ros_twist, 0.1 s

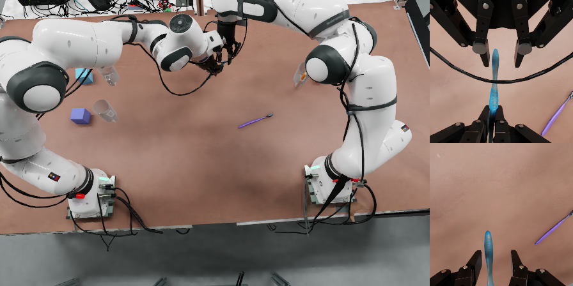R 491 -92 199, -42 4 -91, -46 -87 18, 42. L 423 -41 212, 16 -29 -94, -47 -86 19, 10. Camera -206 -13 1103, 32 -1 -95, -6 -100 0

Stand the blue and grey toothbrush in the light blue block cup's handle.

right_twist: {linear: {x: -0.002, y: 0.003, z: 0.003}, angular: {x: 0.00, y: 0.00, z: 0.00}}
right_gripper: {position: 0.042}
left_twist: {linear: {x: 0.000, y: 0.000, z: 0.000}, angular: {x: 0.00, y: 0.00, z: 0.00}}
left_gripper: {position: 0.000}
